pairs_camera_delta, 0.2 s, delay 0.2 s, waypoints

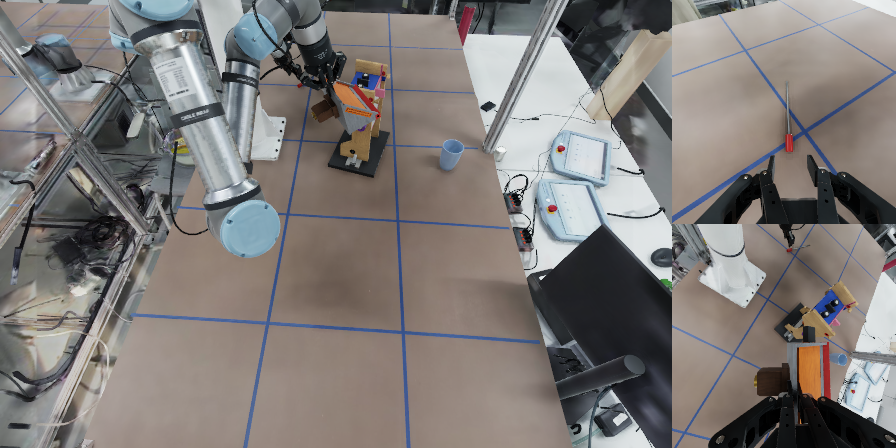R -16 -358 928, 24 39 89, 86 -51 -1, 7. L -196 -702 1630, 26 19 95, 82 47 -32, 52. Camera 1008, 0 -58 -82

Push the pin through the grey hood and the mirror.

R: position x=+30 y=-64 z=+1 rotation rx=-0.5 ry=+1.7 rz=+10.1 grip=-7 | L: position x=+0 y=+0 z=+0 rotation rx=-0.2 ry=+0.2 rz=-0.1 grip=-1
